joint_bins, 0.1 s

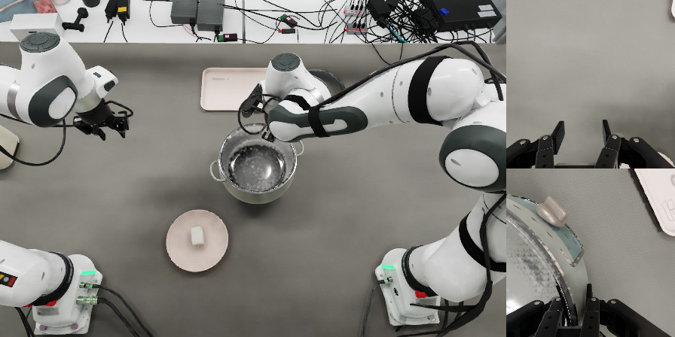R joints 25 23 17 -114 -8 135 -12, 440 -111 127, -2 1 -100, 87 -50 -2, 22. L joints -19 -21 -2 -147 -1 126 -28, 381 374 244, -1 0 -100, 13 -99 0, 54. Camera -77 -10 1032, 40 -3 -92, -2 -100 3

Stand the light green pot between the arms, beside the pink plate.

129 132 128 128 126 131 130 0 128 128 128 128 128 128 128 155
